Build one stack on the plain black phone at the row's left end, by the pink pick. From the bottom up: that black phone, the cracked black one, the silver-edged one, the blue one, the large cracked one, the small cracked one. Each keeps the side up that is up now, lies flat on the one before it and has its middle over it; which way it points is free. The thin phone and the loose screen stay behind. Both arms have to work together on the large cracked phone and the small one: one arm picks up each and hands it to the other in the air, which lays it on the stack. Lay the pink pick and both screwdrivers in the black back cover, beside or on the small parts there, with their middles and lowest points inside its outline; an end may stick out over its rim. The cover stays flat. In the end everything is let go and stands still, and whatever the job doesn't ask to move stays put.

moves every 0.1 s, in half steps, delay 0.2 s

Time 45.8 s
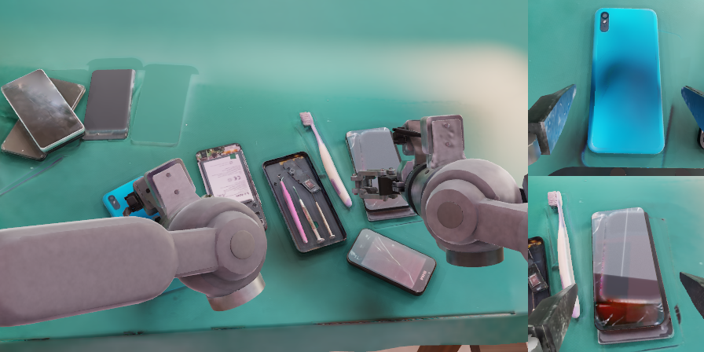C555 R550699388491575566599500514088e625607290 L465702366463577553583501556088e418603292

R496520518 L492518515
R491538535 L481538530
R493548535 L473548530
R495546526 L478546522
R501538514 L488534515
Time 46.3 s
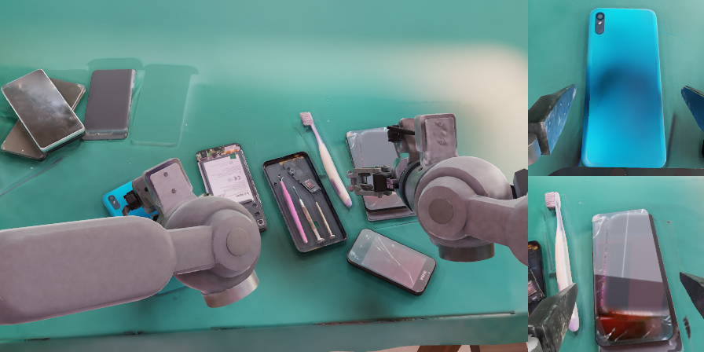C555 R549702391490574566599500514088e622608292 L464705368464577553583500556088e418605293

R501528506e496522504 L493524507
R502516502e502518500 L497514506
R500512500 L498510504
R500506502500500500471 L498504504500500500476
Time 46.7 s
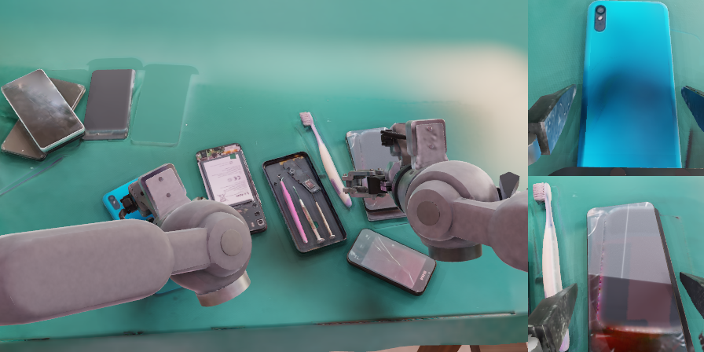C555 R549709395491574566599500514088e619612295 L461712371463577553583501556088e418609294

R500502502500500500471 L498502502500500500476
R498500502500500500478 L500502502500500500481
R498500502500500500489 L500502502500500500488
R498500500500500500489 L498502502500500500488
